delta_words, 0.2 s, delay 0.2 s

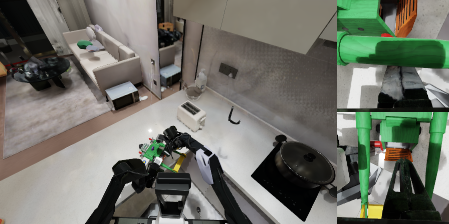R -24 816 453, -43 87 24, 47 -1 88, 0. L -66 930 408, 26 58 77, 91 12 -40, 0. Camera 966, 0 72 70, 100 0 0

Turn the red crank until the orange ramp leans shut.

R right 0 L left 12 down 1 away 7 tipaway 4 ccw 7 tipright 1
